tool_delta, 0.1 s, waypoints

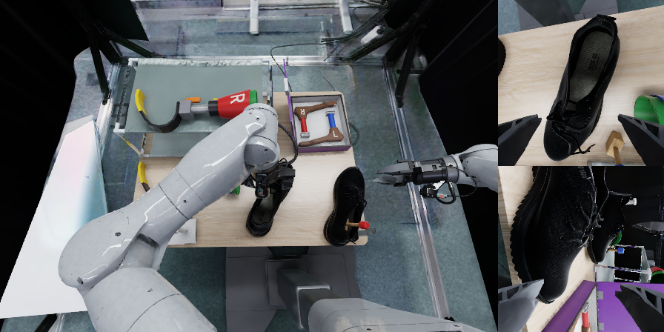R 406 687 204, -91 41 0, -41 -91 7, 78. L 54 642 156, 15 98 -17, -98 16 9, 77. Camera 792, 0 95 32, 100 0 0

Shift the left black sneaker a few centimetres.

R500500499501500500501 L505491501490498516501
